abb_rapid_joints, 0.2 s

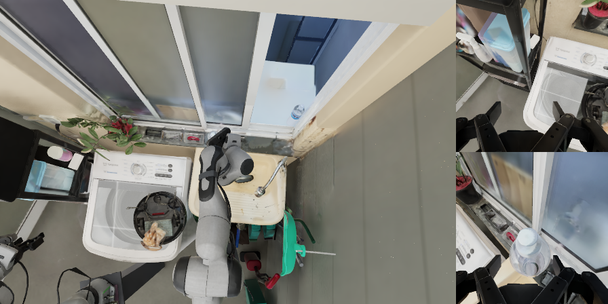R joints 4 1 -23 -128 61 147 -92, 620 -478 291, 63 29 -73, 42 -91 0, 88. L joints 4 -63 6 -162 2 126 7, 350 384 385, 46 0 -89, -1 -100 -1, 88. Camera 261 -467 1496, 22 -5 -97, -23 -97 0
T_ROB_R: MoveAbsJ [3.6,0.6,-23.0,-127.8,61.1,146.8,-92.5], vmax, fine, tool0;
T_ROB_R: g_MoveTo 88.4;
T_ROB_L: MoveAbsJ [4.1,-63.1,5.8,-161.7,2.2,126.1,7.2], vmax, fine, tool0;
T_ROB_L: g_MoveTo 87.8;

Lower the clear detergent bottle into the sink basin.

T_ROB_R: MoveAbsJ [3.4,1.8,-23.1,-126.2,61.8,146.2,-94.2], vmax, fine, tool0;
T_ROB_R: g_MoveTo 84.4;
T_ROB_L: g_MoveTo 88.4;
